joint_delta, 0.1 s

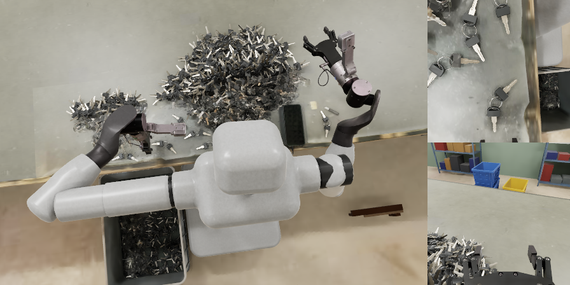R joints -7 17 30 -126 11 47 39, 466 -321 248, 93 28 -24, 29 -96 2, 71. L joints -31 90 55 -133 -2 39 -68, 211 302 49, -7 -5 -100, -100 5 7, 41. Camera -52 95 1350, 18 -3 -98, -12 -99 0

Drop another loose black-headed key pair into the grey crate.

L500484500497513520498500
